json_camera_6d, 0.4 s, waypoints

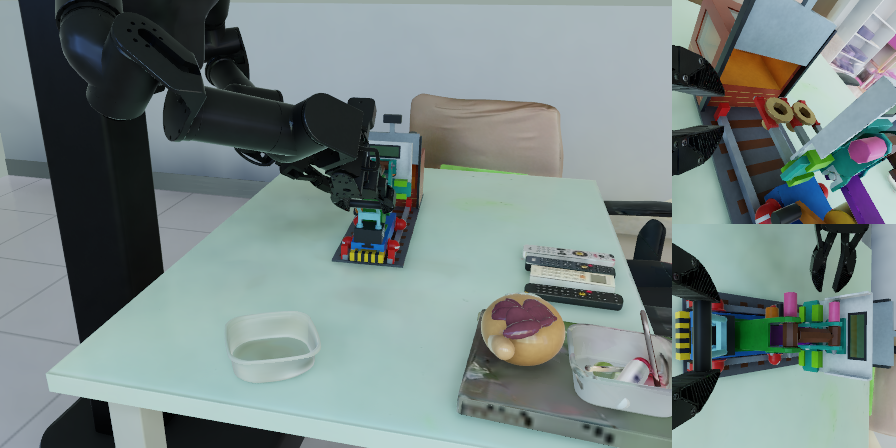R 59 -36 1218, 18 32 93, 97 8 -21, 64. L 16 -104 1514, 83 37 41, -17 87 -46, 29. Camera 556, 0 -93 -37
{"right": {"position": [0.059, -0.036, 1.218], "rotation": [0.145, -0.944, 0.295, 0.973, 0.083, -0.213], "gripper": 0.064}, "left": {"position": [0.016, -0.104, 1.514], "rotation": [0.526, -0.315, -0.790, -0.169, 0.872, -0.459], "gripper": 0.029}}

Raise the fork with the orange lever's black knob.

{"right": {"position": [0.062, -0.043, 1.231], "rotation": [0.143, -0.945, 0.294, 0.974, 0.082, -0.212], "gripper": 0.023}, "left": {"position": [0.016, -0.104, 1.514], "rotation": [0.524, -0.315, -0.791, -0.169, 0.872, -0.459], "gripper": 0.028}}
